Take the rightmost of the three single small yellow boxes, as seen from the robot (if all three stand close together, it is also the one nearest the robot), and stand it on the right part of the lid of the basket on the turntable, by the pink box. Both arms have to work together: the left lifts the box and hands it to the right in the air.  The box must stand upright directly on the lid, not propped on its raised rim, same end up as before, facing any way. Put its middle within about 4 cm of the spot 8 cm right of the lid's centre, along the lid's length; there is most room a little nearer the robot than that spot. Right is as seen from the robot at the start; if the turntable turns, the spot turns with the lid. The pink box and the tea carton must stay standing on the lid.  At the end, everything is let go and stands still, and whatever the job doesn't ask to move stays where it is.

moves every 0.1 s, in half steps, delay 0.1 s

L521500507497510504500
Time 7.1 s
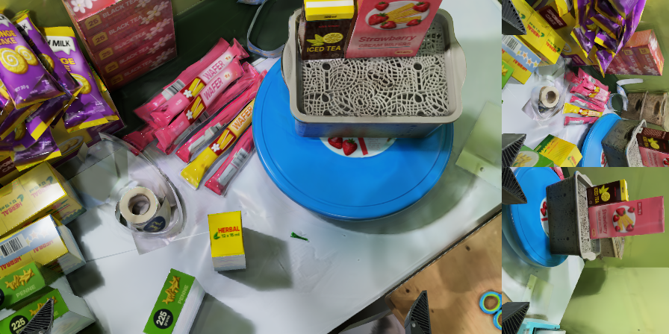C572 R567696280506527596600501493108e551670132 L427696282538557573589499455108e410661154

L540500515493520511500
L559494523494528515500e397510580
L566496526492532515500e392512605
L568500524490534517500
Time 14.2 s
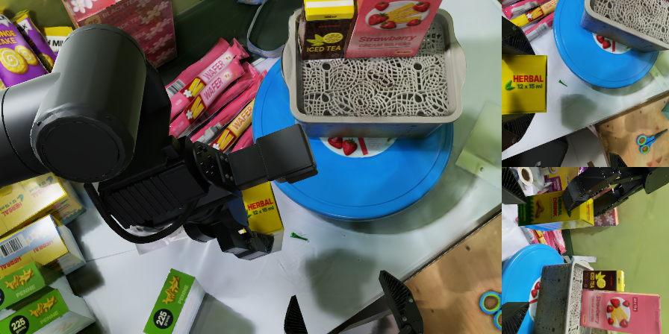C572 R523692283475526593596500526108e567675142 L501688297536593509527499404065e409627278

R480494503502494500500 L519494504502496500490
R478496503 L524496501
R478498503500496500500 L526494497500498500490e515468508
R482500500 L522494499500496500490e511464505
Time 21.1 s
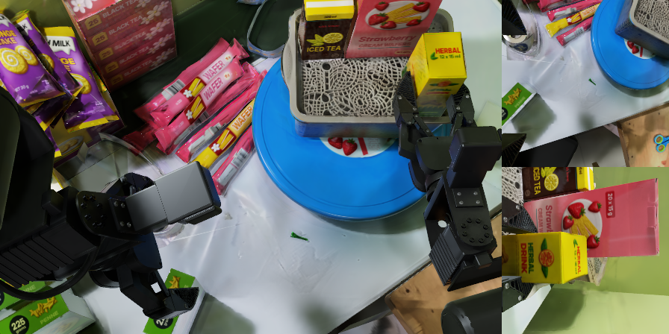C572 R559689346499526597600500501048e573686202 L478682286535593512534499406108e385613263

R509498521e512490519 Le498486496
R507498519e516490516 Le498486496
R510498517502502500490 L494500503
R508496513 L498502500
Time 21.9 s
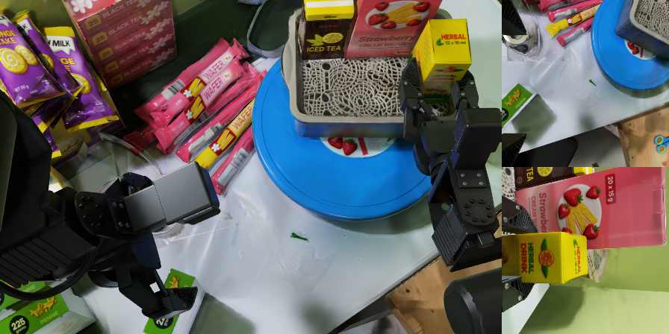C572 R561690352500526597600501499048e575685206 L477682286535593512534500406108e384612262

R505494505
R502494502
R502494502
R502494502
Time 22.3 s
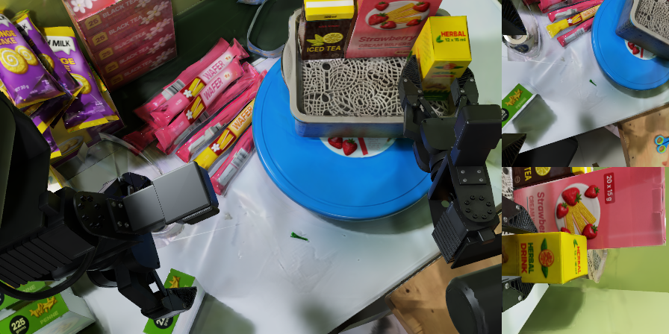C572 R561690352500526597600501499048e576684207 L477682286535593512534500406108e384612262

R502496502
hold
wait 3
R500506500
R500512500
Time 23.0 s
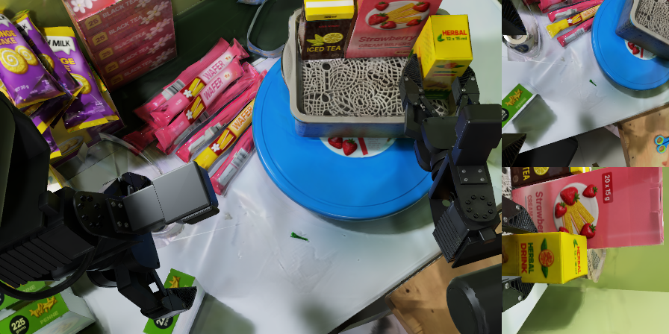C572 R562690353501525597600501499048e577684207 L477682286535593512534500406108e384612262

R498516500
R498520498
R496520497
R496520497
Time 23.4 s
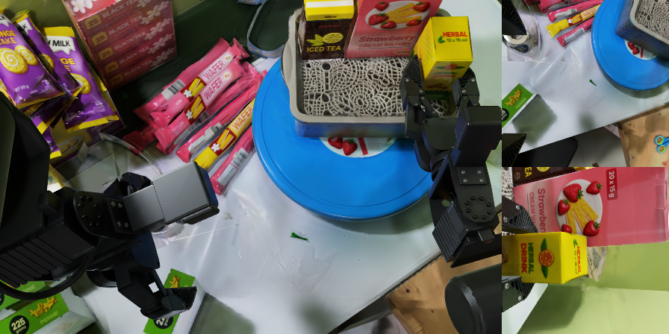C572 R562692353501525597600500499048e576684207 L477682286535593512534500406108e384612262

R496520499
R496520499
R496518499
R494516497e508496499
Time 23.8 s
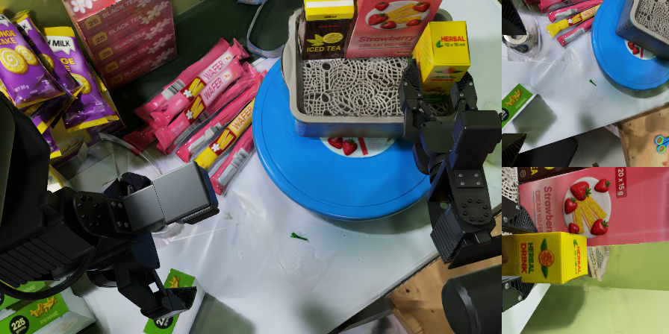C572 R563694353501525597600500499048e576684207 L477682286535593512534500406108e384612262

R496512499e510496501
R498512498
R498510498
R498510496
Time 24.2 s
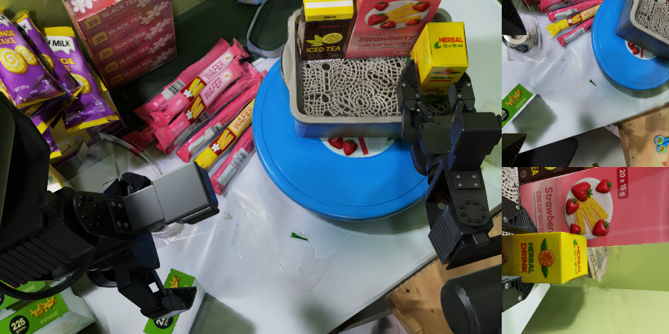C572 R562695353501524597600501499048e577684207 L477682286535593512534500406108e384612262

R498510496
R498512496
R498510496
R500500500500500500490
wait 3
R500500500500500500537
R500500500500500500537
R501494490500500500533
R500488482500500500516
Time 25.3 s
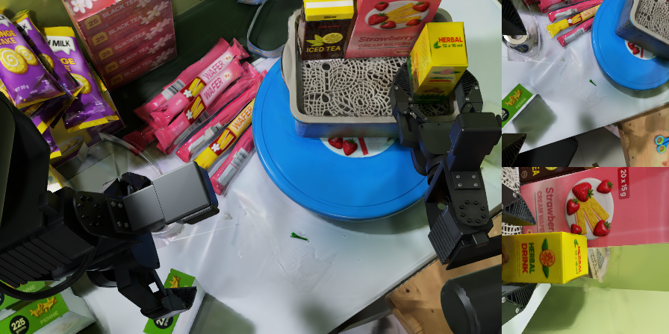C572 R562695353501524597600501499074e578684206 L477682286535593512534500406108e384612262

R502474466
R504464453
R504452449
R504448449
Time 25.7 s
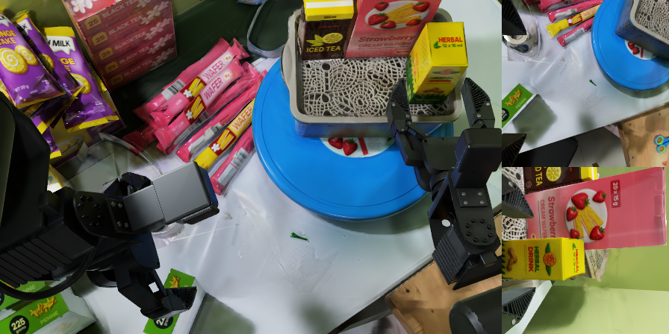C572 R561690345500525597600501499084e580684201 L477682286535593512534500406108e384612262

R504440455
R505438459
R504436465
R504438469
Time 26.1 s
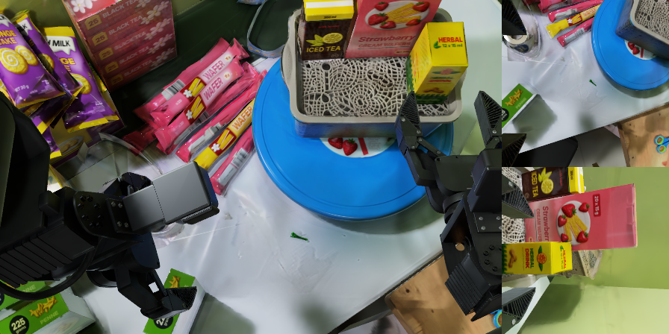C572 R561680336500525597600501500084e583683196 L477682286535593512534500406108e384612262

R504462483
R506482497
R504498499
R504496499
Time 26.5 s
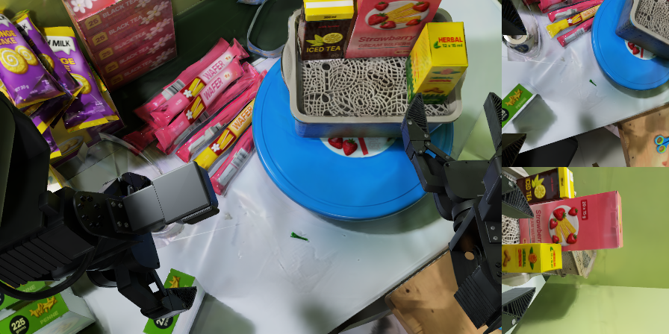C572 R561674333500525597600501500084e584683196 L477682286535593512534500406108e384612262

R504496499
R504496501
hold
hold
hold
